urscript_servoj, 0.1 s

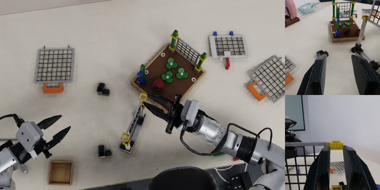R joints -46 -52 61 -18 58 -27 0, 284 30 213, 45 84 31, 89 -47 -2, 16. L joints -34 110 -70 3 -100 -38 -64, 253 248 174, 58 -76 -28, -80 -60 0, 33. Camera 81 62 938, 29 -2 -96, -8 -100 0
servoj([-0.8043, -0.9111, 1.0563, -0.3089, 1.0097, -0.4737, 0.0051]) # right
rq_move(206) # right
servoj([-0.5894, 1.9145, -1.2240, 0.0442, -1.7479, -0.6613, -1.1112]) # left
rq_move(153) # left

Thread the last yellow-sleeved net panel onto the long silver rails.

servoj([-0.7714, -0.8703, 1.0757, -0.2322, 0.9769, -0.5163, 0.0492]) # right
rq_move(255) # right
rq_move(151) # left
